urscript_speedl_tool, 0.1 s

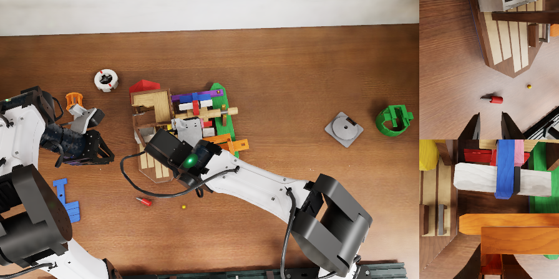R -29 810 288, 4 87 48, 98 -13 16, 10. L -243 793 273, 54 84 -1, 84 -54 -6, 17. Camera 914, 0 93 37, 100 0 0

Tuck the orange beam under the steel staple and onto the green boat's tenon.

speedl(in_tool([0.000, 0.000, 0.000, -0.02, 0.03, 0.00]), a=5) # right
rq_move(255) # right
speedl(in_tool([0.000, 0.000, 0.000, 0.00, 0.00, 0.00]), a=5) # left
rq_move(208) # left
